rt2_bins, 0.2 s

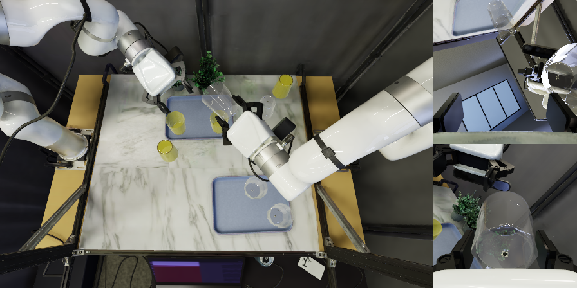R 23 -86 317, 81 57 -12, 50 -58 64, 70. L 45 54 304, -69 -63 -35, 48 -77 43, 88. Camera -282 -56 872, 33 0 -94, 1 -100 0

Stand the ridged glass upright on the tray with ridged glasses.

0 128 128 128 128 128 128 122 134 118 131 121 123 133 1
